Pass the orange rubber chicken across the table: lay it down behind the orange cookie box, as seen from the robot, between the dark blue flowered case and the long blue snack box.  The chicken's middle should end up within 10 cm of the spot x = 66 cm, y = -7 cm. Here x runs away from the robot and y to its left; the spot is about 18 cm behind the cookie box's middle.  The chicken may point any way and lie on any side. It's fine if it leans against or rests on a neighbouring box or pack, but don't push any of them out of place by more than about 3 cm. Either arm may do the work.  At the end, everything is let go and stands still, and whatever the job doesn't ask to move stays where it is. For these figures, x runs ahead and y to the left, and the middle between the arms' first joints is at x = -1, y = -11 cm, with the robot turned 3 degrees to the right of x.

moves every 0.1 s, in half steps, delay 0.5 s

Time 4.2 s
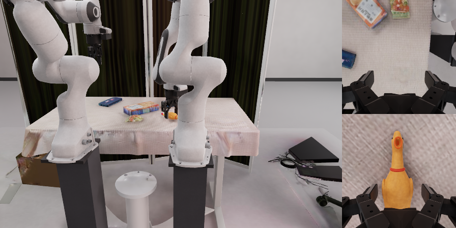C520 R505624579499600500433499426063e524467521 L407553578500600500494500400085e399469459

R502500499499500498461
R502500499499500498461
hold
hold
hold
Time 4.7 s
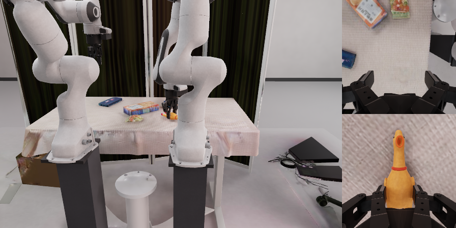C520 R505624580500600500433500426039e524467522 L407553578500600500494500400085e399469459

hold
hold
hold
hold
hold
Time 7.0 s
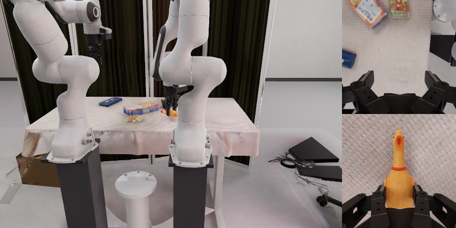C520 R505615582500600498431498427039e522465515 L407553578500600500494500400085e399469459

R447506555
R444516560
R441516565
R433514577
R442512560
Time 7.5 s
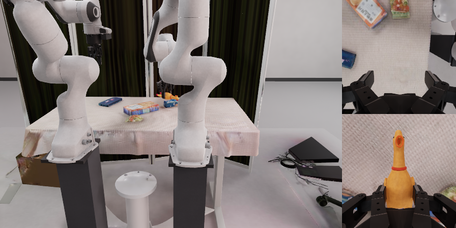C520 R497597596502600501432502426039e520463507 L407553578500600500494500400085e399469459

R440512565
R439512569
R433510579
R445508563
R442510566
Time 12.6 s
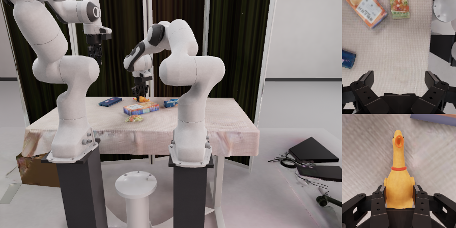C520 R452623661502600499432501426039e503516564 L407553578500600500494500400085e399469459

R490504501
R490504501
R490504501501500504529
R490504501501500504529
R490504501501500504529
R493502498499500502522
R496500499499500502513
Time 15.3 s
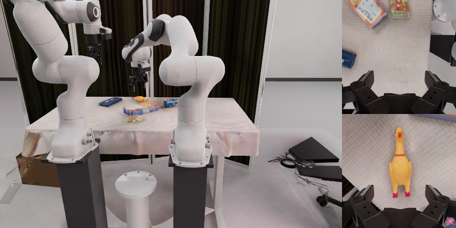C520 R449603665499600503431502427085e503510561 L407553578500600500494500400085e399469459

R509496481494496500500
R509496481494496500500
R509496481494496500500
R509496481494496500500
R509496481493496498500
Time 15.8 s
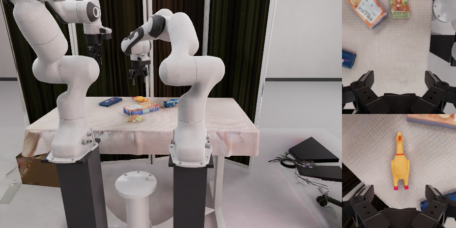C520 R449597664500600502431501427085e504506559 L407553578500600500494500400085e399469459

R510496483496496499500
R509494487
R507494490
R507494490
R507494490
R507494490
R507494490
R507494490
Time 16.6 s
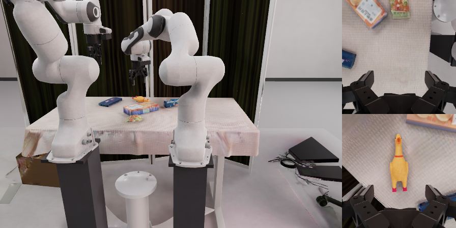C520 R450597663500600501432500426085e504506559 L407553578500600500494500400085e399469459

R506494490
R502496493
R500498494
R499500496
hold
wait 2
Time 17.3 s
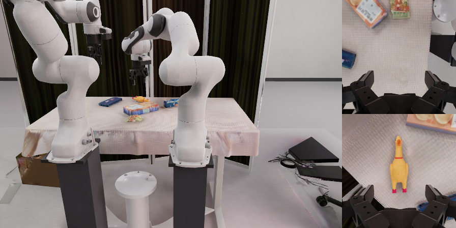C520 R450597663500600500433500426085e504505559 L407553578500600500494500400085e399469459

hold
hold
hold
hold
hold
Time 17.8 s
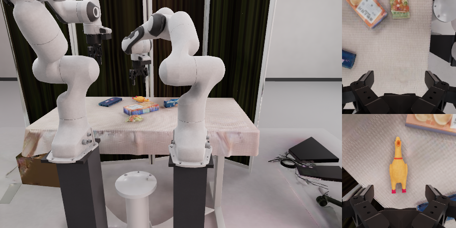C520 R450597662500600500433500426085e505505559 L407553578500600500494500400085e399469459

hold
hold
hold
hold
hold
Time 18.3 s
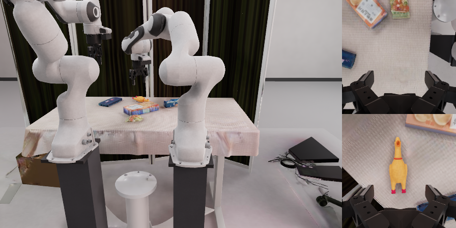C520 R450597662500600500433500426085e505504559 L407553578500600500494500400085e399469459

done
